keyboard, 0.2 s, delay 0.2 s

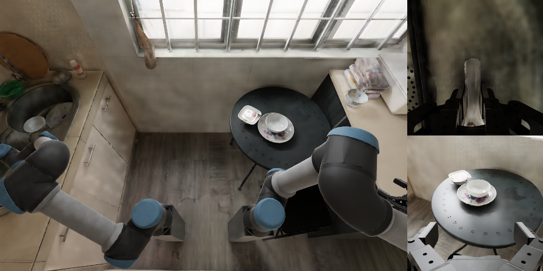R 687 743 209, -38 47 80, 90 0 43, 85. L -945 1130 403, 6 100 -1, 91 -5 42, 16. Camera 1828, 0 87 50, 100 0 0

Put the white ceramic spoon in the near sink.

L> r15 z15
